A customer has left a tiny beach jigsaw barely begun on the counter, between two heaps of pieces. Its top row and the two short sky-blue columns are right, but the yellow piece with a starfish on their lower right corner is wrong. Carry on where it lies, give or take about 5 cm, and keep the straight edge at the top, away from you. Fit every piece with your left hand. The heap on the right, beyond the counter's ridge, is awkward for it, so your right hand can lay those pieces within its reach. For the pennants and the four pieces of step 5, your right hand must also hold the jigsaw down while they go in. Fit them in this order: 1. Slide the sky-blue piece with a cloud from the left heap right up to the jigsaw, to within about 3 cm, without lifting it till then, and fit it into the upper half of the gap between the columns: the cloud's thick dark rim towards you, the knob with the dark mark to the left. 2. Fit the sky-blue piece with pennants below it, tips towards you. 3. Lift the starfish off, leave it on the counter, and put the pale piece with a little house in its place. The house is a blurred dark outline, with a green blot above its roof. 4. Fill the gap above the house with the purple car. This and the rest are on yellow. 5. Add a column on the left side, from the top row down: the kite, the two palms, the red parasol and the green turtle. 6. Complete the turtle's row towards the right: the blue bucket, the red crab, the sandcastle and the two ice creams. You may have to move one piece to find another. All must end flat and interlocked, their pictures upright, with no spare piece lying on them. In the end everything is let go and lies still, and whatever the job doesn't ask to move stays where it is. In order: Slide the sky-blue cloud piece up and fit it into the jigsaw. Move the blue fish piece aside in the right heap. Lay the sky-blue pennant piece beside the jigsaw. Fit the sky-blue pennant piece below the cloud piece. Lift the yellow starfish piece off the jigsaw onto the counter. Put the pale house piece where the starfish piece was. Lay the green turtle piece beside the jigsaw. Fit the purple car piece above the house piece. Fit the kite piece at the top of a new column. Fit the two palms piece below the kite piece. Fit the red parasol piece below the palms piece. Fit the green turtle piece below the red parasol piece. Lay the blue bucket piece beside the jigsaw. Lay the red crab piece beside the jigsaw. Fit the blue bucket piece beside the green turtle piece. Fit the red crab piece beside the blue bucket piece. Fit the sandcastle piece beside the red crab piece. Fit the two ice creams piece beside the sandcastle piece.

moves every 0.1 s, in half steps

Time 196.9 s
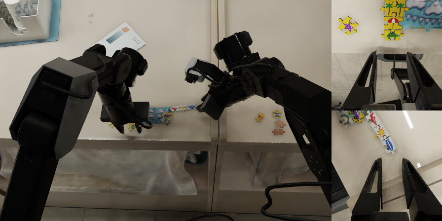C563 R506706359451585518552512585021 L463708343500599490600500496033

R578466500475568484500
R590474498474578480500
R601480489476582480500
R599478483481582481500
R589476480487574483500
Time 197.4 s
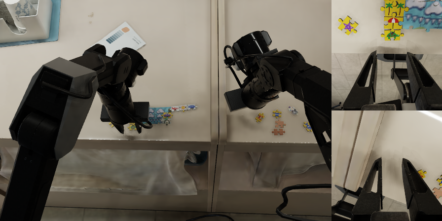C563 R530705356485597521597510524021 L463708343500599490600500496033

R581476482493568482500
R567478483497556486500
R557480482499548488500
R538492495502526496500
R521504507504506502500
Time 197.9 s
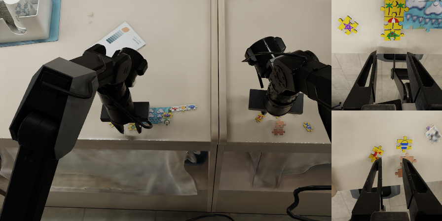C563 R545706351505598518599498484021 L463708343500599490600500496033

R513508513504500504500
R511508511
R505500510
R499490508
R495484508506500504500
